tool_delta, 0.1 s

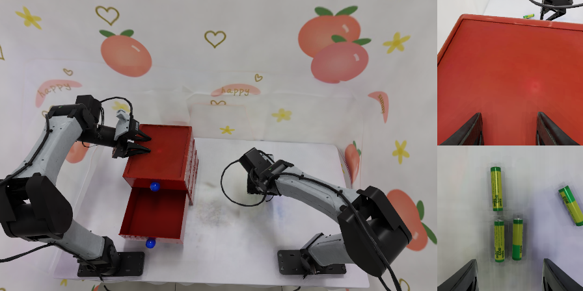R 126 807 331, 3 95 32, 100 0 -7, 49. L -239 637 400, 83 55 9, 11 1 -99, 41. Camera 866, -2 85 52, 100 2 0

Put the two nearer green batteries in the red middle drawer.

R500500500500500500501 L495499500499498499499
